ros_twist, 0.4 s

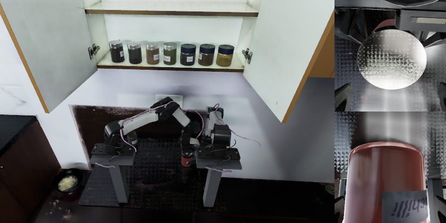R 289 -149 56, -10 80 -60, -99 -12 0, 89. L 283 -122 143, 2 -1 -100, -98 -17 -1, 89. Camera -650 -41 1141, 81 4 -58, 5 -100 0

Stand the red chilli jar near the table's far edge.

right_twist: {linear: {x: 0.002, y: -0.011, z: 0.000}, angular: {x: 0.01, y: -0.02, z: 0.01}}
right_gripper: {position: 0.090}
left_twist: {linear: {x: 0.002, y: 0.002, z: 0.001}, angular: {x: 0.00, y: 0.00, z: 0.00}}
left_gripper: {position: 0.090}
